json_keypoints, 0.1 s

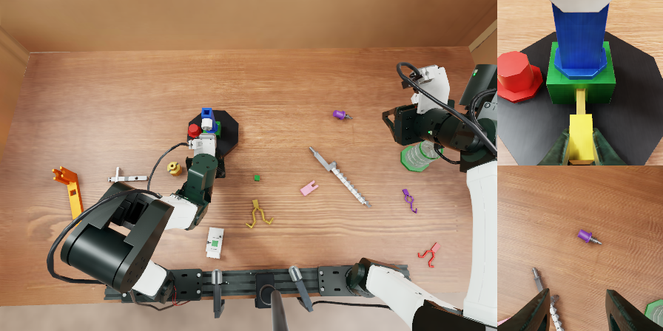R 342 -286 276, 64 16 -75, 24 -97 -1, 37. L 365 136 46, 86 -5 -50, -4 -100 2, 14. Camera 61 25 785, 32 0 -95, -2 -100 -1
{"right": {"points": [265.3, -305.1, 366.3, 335.0, -258.0, 276.2, 348.6, -313.2, 275.8]}, "left": {"points": [260.8, 141.4, 106.3, 363.8, 118.8, 46.6, 365.3, 152.8, 46.0]}}

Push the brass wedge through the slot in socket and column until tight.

{"right": {"points": [265.3, -305.1, 366.4, 335.1, -258.1, 276.3, 348.7, -313.0, 275.9]}, "left": {"points": [270.2, 140.3, 108.6, 373.9, 124.6, 49.6, 374.8, 144.6, 49.2]}}
